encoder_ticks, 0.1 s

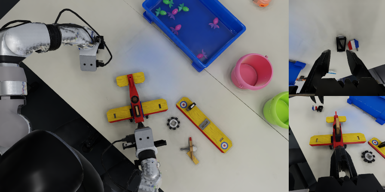R joints 5 -36 17 -45 14 46 23, 197 -53 78, 48 66 -58, 80 -60 -2, 0. L joints -93 65 -120 11 12 -12 -40, 300 240 48, 14 13 -98, -61 80 2, 38. Camera 192 -68 905, 10 8 -99, 65 -76 0
2102,1639,2241,1531,2213,2569,2309,0,993,2783,687,2177,2188,1913,1596,38

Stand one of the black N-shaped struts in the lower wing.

2102,1639,2241,1531,2213,2569,2309,0,1002,2805,689,2145,2167,1949,1591,37
